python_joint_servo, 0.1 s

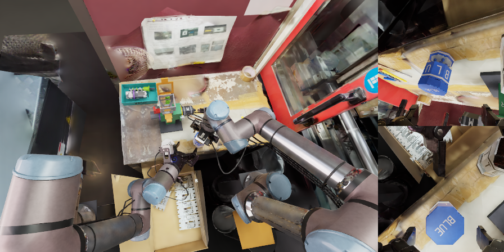R joints 111 -99 130 -121 -89 64, 293 -188 118, -1 1 -100, 68 74 0, 88. L joints -8 -67 135 -203 -45 -53, 251 -102 127, 64 -58 -50, 53 81 -25, 88. Camera 63 10 982, 32 -15 -94, -17 -98 10
right.servo_j([1.939, -1.721, 2.275, -2.118, -1.548, 1.122])
right.gripper.move(0.088)
left.servo_j([-0.136, -1.162, 2.361, -3.535, -0.778, -0.921])
left.gripper.move(0.088)

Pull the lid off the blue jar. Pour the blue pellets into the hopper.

right.servo_j([1.940, -1.721, 2.275, -2.118, -1.549, 1.123])
right.gripper.move(0.087)
left.servo_j([-0.150, -0.906, 2.231, -3.806, -0.696, -0.518])
left.gripper.move(0.087)
